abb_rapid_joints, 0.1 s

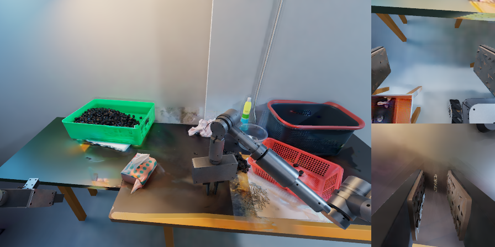R joints 149 -95 -109 -74 38 113 43, 506 -101 12, 1 0 -100, 13 -99 0, 19. L joints 95 112 -87 -137 6 95 -11, 429 454 79, 55 2 -83, 1 -100 -2, 78. Torso joints 114. Base. Camera 80 0 606, 83 0 -55, 0 -100 0
T_ROB_R: MoveAbsJ [148.9,-95.2,-109.1,-74.4,38.3,113.5,42.5], vmax, fine, tool0;
T_ROB_R: g_MoveTo 18.8;
T_ROB_L: MoveAbsJ [94.6,111.8,-87.3,-136.7,6.3,94.7,-10.9], vmax, fine, tool0;
T_ROB_L: g_MoveTo 78.0;
Set_torso [114.0];
Set_base [0.0,0.0,0.0];

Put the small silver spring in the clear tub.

T_ROB_R: MoveAbsJ [148.9,-95.3,-109.2,-74.4,38.3,113.4,42.5], vmax, fine, tool0;
T_ROB_R: g_MoveTo 12.7;
